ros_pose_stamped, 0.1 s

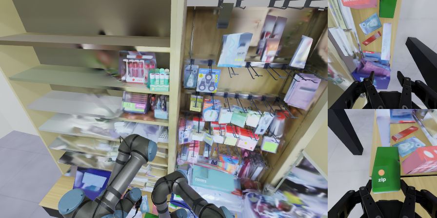R 289 -50 38, -2 59 -81, 100 4 0, 80. L 252 224 311, 12 46 -88, -98 -7 -17, 70. Camera -254 -230 1586, 80 21 -56, 26 -97 0
right_pose: {position: {x: 0.2895, y: -0.0495, z: 0.0380}, orientation: {x: -0.657, y: -0.687, z: -0.216, w: 0.224}}
right_gripper: {position: 0.0796}
left_pose: {position: {x: 0.2518, y: 0.2242, z: 0.3109}, orientation: {x: -0.724, y: 0.645, z: 0.114, w: 0.219}}
left_gripper: {position: 0.0703}

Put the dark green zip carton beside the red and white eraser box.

right_pose: {position: {x: 0.2898, y: -0.0493, z: 0.0283}, orientation: {x: -0.657, y: -0.687, z: -0.216, w: 0.224}}
right_gripper: {position: 0.0447}
left_pose: {position: {x: 0.2518, y: 0.2241, z: 0.3110}, orientation: {x: -0.724, y: 0.644, z: 0.114, w: 0.219}}
left_gripper: {position: 0.0699}
